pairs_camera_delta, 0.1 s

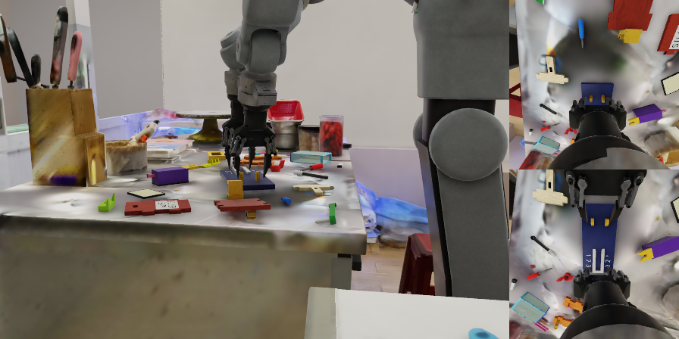R -39 -10 1248, -3 95 31, -98 4 -20, 51. L -8 12 1113, -7 87 49, -98 4 -20, 60. Camera 236, 0 -98 -18

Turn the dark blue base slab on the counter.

R: position x=+0 y=+1 z=+0 rotation rx=+0.1 ry=+0.0 rz=-0.1 grip=-42 | L: position x=-3 y=+0 z=+1 rotation rx=+0.5 ry=+0.0 rz=+0.1 grip=-41
